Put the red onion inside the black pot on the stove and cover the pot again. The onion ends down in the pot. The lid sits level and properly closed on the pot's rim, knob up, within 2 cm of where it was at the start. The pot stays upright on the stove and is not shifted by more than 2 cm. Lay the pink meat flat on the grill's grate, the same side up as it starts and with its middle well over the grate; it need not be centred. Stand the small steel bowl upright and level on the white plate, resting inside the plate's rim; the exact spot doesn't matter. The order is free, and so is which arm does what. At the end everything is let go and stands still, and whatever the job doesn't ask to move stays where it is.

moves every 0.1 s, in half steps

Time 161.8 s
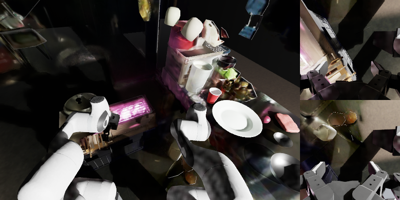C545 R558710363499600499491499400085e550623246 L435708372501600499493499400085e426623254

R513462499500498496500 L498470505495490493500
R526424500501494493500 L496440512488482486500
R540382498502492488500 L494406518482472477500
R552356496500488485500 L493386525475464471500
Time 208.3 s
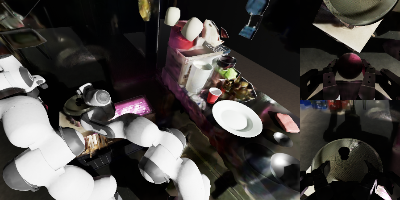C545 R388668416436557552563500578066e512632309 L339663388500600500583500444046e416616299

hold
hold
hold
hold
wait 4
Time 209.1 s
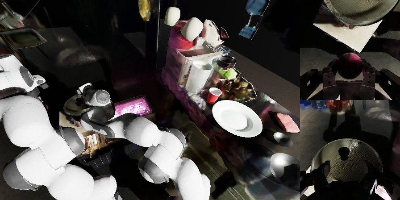C545 R388668416436557552563500577066e512632309 L339663389500600500583500444046e416617299

hold
hold
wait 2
R479514511
R455528523500498500500
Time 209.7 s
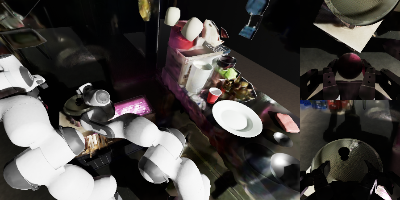C545 R387668416437557552563500577066e511633310 L338663389499600500583500444046e416617300

R448534526
R438540532
R438538534
R442532533
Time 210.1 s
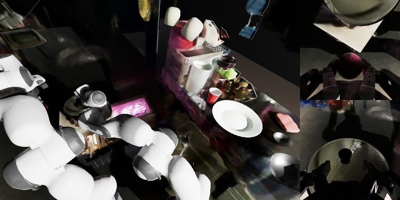C545 R381674419437558552563499578066e506638313 L338663389499600500583500444046e416617300

R448524530
R459514521
R465508519
R469506515497498503500
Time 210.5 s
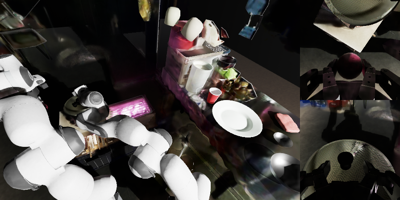C545 R376678423437558552563498578066e501645317 L338663389500600500583500444046e416617300

R473506513
R475506513
R477508512
R476508510
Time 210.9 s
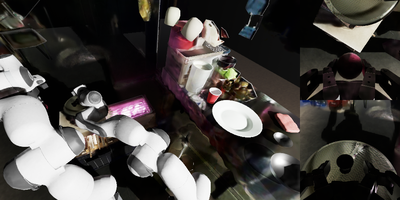C545 R374679425437558552563498578066e499648318 L339663389500600500583500444046e416617300

R476508510
R479504507
R484502502498498505500
R487498501498498505500
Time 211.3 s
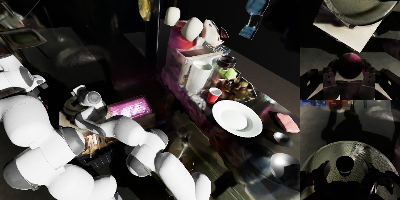C545 R372681426438558552563498578066e498650320 L339663389500600500583500444046e416617300

R489498500498498505500
R491496499498498505500
R490496498
R493498499
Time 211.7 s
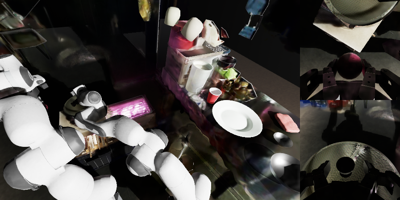C545 R371680426437558552563499578066e497651320 L339663389500600500583500444046e416617300

R493498499
hold
hold
hold
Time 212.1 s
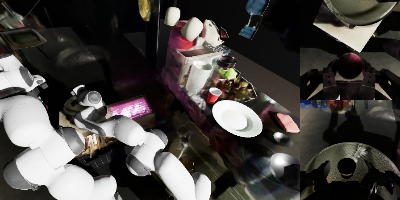C545 R371680426436557551562500578066e497652320 L339663389500600500583500444046e416617300

hold
hold
R502500499500500500460
R502500499500500500460
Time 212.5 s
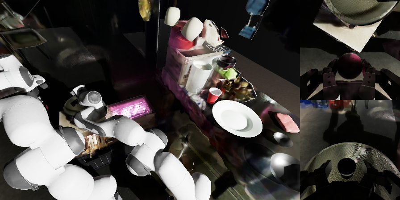C545 R371680426436557551562500579057e497652320 L339663389500600500583500444046e416617300

R502500499500500500460
R502500499500500500460
R502500499500500500460
R502500499500500500467
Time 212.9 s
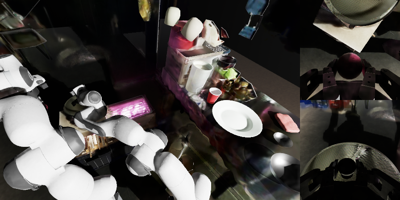C545 R371680426436557551562500579033e497652320 L339663389500600500583500444046e416617300

R502500499500500500467
R502500499500500500467
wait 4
R502474499
R502448499
R526432505
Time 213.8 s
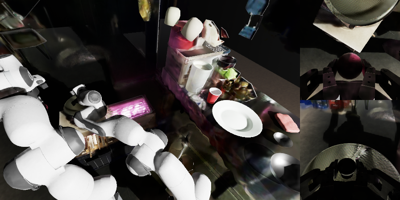C545 R371678426435557551562500579033e498651320 L339663389500600500583500444046e416617300

R551422509
R556434509
R577456507
R588478503496500495490
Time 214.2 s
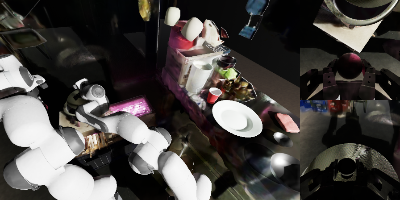C545 R377669430435555552562499578033e501647320 L339663389500600500583500444046e416617300

R600494500494500496490
R579498493
R585496491 L518504516
R589494491 L534508536
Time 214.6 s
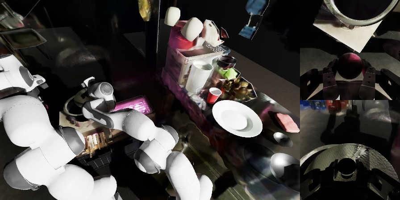C545 R389669433436557551563500578033e508640319 L339663389500600500583500444046e416617300

R599494494 L549512551
R580492490 L542512543
R585492491 L545514551
R589492491 L550516557
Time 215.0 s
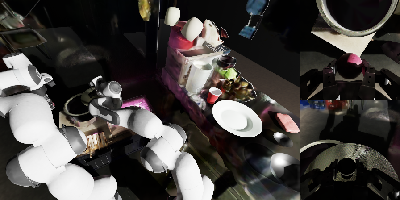C545 R399669435436557551563500578033e514635318 L345664395501600500582499443046e417617301

R599492494 L559516569
R581492492 L545514557
R586492493 L545514561
R588492492 L545514566503494503490
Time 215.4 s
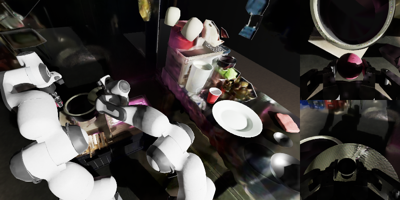C545 R411669437436557551562501578033e521630316 L355666403502600498582498443046e418617304

R596492492 L553514575503494503490
R577492492 L540510561503496503490
R577492492 L542512565502496504490
R576492490 L546514570502496504490
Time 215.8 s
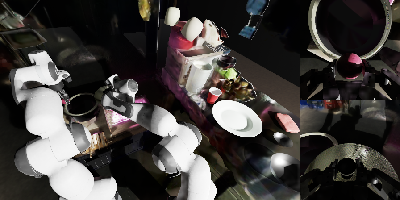C545 R423668439436557551563500578033e526627314 L362668411502600498582497443046e418618308

R583494492 L554516577504494505490
R564494488 L554534579504496505490
R543494484 L552550574504496505490
R521496478 L547562567502496504490
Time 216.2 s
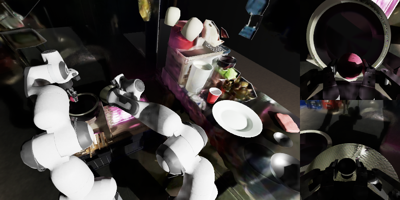C545 R431668441436556552563499577033e530625312 L370673420501600499582498443046e419619312

R507496475 L531578548502494504490
R504496479 L519592531503494503490
R506496484 L511600517503496503490
R509496490 L508604508
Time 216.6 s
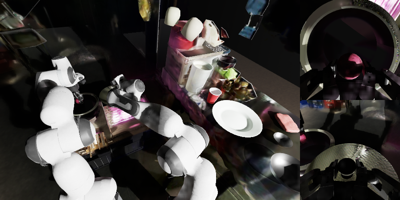C545 R431668438436557551562500578033e531624311 L373685425501600498582498443046e419620316

R507496497 L508604503
R504500500 L510602502505496502490
R502502504 L512574502505496502490
R500502504 L512566502
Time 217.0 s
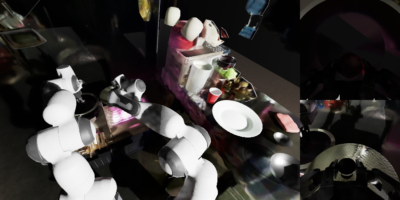C545 R432667437436558551562501578033e532623310 L372699425501600498582498443046e419620317

R500502504 L512556502
R498500505 L510554504505498502490
R498500505 L510552504
R497500503 L510542504
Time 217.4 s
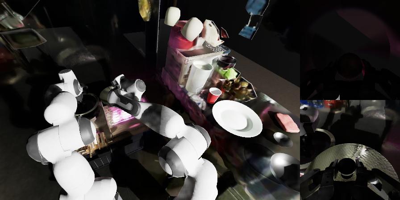C545 R432667437436558551562501578033e532623310 L373706425501600498583498444046e419620317

R497500503 L510536504
R497500503 L509530505
R497500503 L509528507
R497500503 L509528507
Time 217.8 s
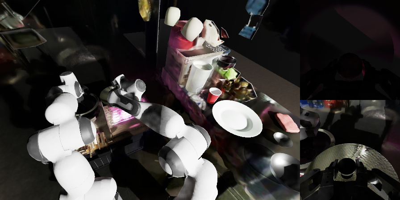C545 R432667437436558551562501578033e532623310 L373709425501600498583498444046e419621318

R497500503 L509528507
R497500503 L509530507
R497500503 L509524505
R497500503 L509518505
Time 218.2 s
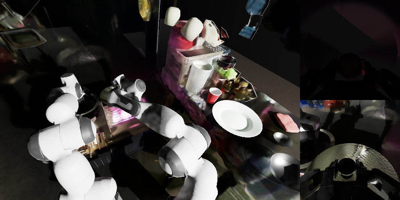C545 R432668437436558551562501578033e532623310 L373712425501600498583498444046e419621319

R496500502 L509512505
R496500502 L509508507
R496498502 L509508507
R497498503 L510508504
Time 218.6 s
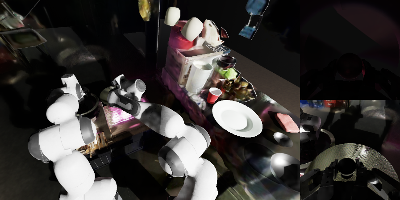C545 R432668437436558551562501578033e531623310 L373713425500600499583499444046e419621319

R499498503 L509504501
L506500498
L503496497
L500494496
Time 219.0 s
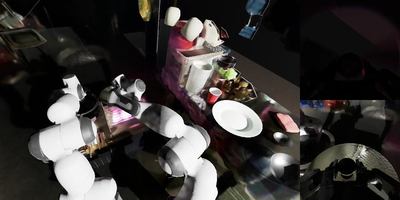C545 R432668438436558551562500578033e531624310 L374714426500600500583500444046e419621319

L498494496
L498496496
L498498496
hold
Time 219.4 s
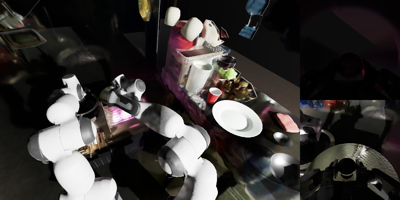C545 R432668438436558551562500578033e531624310 L374713426500600500583500444046e419621318

hold
hold
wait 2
L498500501500500500518
L498500501500500500518
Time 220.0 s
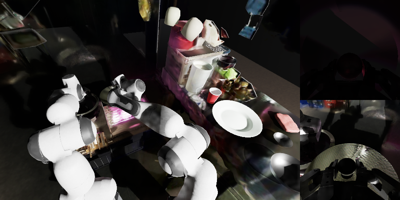C545 R432668438436558551562500578033e531624310 L374714425500600500583500444049e419621318

L498500501500500500518
L498500501500500500512
hold
hold
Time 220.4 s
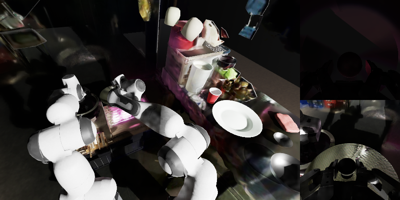C545 R432668438436558551562500578033e531624310 L374714425500600500583500444064e419621318

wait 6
L500470500
L500440500
L500428500
L500412496
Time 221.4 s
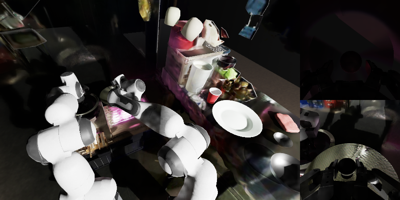C545 R432668438436558551562500578033e531624310 L374707426500600502583501444064e420620316

L501406493
L500402494
L500428494
L498428494494500500500
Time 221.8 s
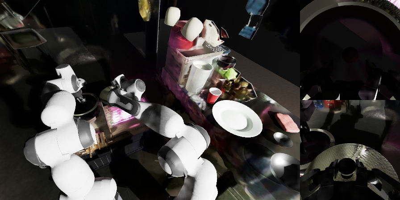C545 R432668438436558551562500578033e531624310 L374694426501600503583501444064e420619314

L497424493492498501500
L497414493493498503500
L496432495494498502500
L488430488494498502500
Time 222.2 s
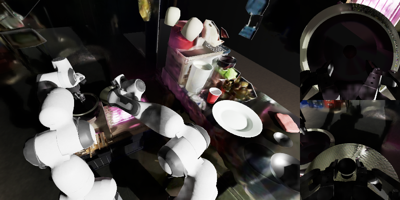C545 R432668438436558551562500578033e531624310 L374684426501600503583501444064e420619313

L482426477493500503500
L477418471493500503500
R472500494 L466422454494500502500
R446500490 L452434437494500502500
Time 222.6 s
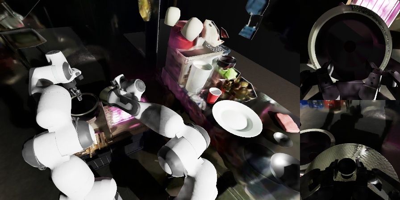C545 R431667437436558550562501578033e531624310 L372672423501600503584500445064e419619312

R421502487 L443446424494502502500
R407502489 L439460415493502503500
R401504496 L440470412493504503500
R400504500 L442478413494504502500
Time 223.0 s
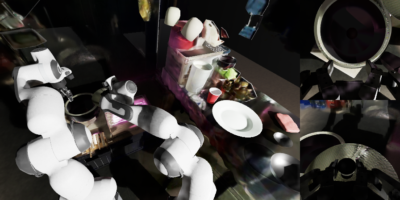C545 R417668432435558549562502579033e526626311 L363665413501600502584501446064e419618307

R425502507 L460488430494504502500
R426500509 L461490427494504500500
R421500509506502498490 L460490424494504500500
R412498506506502498490 L454488415494504500500
